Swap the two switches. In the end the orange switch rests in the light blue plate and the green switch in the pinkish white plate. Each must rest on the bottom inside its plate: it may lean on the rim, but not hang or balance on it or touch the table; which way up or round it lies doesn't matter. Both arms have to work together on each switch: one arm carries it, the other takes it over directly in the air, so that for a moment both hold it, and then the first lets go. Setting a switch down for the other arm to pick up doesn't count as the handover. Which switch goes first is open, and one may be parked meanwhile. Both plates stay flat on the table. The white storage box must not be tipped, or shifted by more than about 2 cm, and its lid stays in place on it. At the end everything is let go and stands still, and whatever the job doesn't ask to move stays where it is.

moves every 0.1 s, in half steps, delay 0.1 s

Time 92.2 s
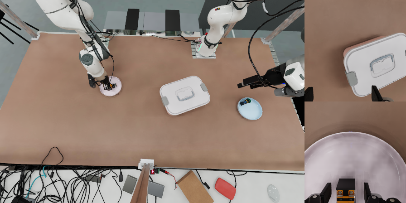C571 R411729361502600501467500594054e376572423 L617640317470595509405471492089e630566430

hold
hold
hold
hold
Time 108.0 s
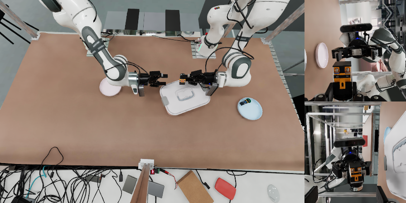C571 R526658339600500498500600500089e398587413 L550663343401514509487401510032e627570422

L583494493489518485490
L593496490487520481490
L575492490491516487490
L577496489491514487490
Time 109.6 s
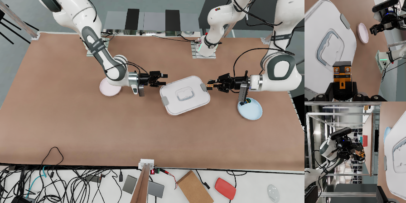C571 R526658339600500498500600500089e398587413 L595668336418552523460419542032e635570420

L587520481493518486490
L599522478491520481490
L581516483495516486490
L585516481495516486490
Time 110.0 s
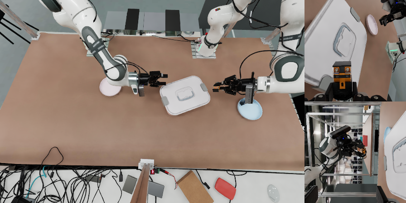C571 R526658339600500498500600500089e398587413 L607671333425561525456425550032e636572418

L589520481493516484490
L601524478491518481490
L583520481495514486490
L588522477495514486490
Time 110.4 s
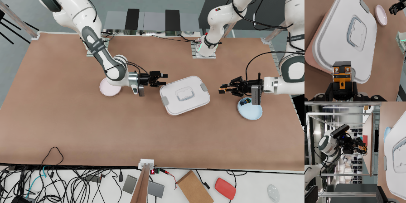C571 R526658339600500498500600500089e398587413 L618673331432568525454432557032e638573417

L592526477493516482490
L604530474491518479490
L586526477493512484490
L588526475493512484490
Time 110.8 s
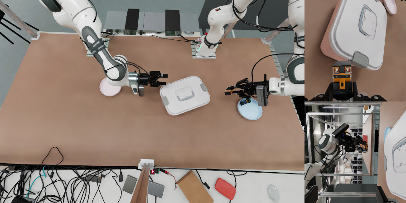C571 R526658339600500498500600500089e398587413 L629675329439575526453440564032e639574415

L594530474491514481490
L606532472489516477490
L586526475493512482490
L588526475493512482490
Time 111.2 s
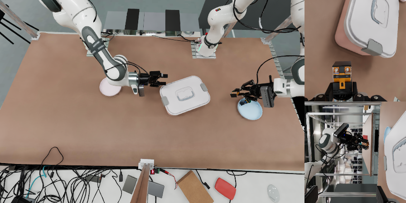C571 R526658339600500498500600500089e398587413 L640678326448582524452448571032e640575413

L594530476491514479490
L608534472489516477490
L588528477493512484490
L590528477493512484490
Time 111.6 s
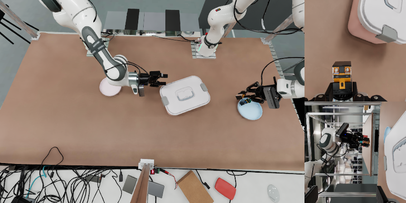C571 R526658339600500498500600500089e398587413 L651681323457588521452458577032e642576412

L598532476491514479490
L608534474489516477490
L587528479493512482490
L589530479493512482490
